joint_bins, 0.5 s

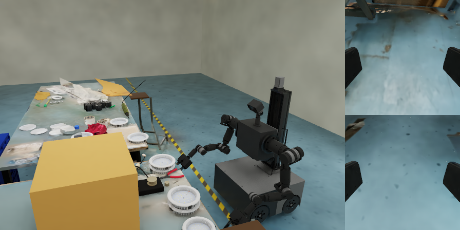R joints 112 -90 74 78 -9 -52 -158, 629 -399 -518, 76 0 -65, -2 -100 -2, 86. L joints -79 -90 105 -101 19 44 -22, 571 407 -579, 75 1 -67, 2 -100 0, 86. Torso joints 65. Base. Head 0 34. Camera 1497 1581 828, -36 -87 -34, -92 39 0

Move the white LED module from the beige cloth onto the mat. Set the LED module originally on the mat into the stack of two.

128 128 128 128 128 128 128 255 128 128 128 128 128 128 128 255 156 128 128 128 128 128
